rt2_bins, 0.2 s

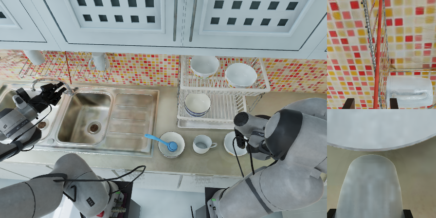R 318 -526 95, 5 -61 -79, 100 5 2, 64. L 471 569 320, 87 -48 -11, 7 -9 99, 37. Camera -114 -17 1105, 52 5 -85, 7 -100 -2

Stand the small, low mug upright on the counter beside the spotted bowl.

0 128 128 119 126 129 128 187 141 120 126 128 128 128 150
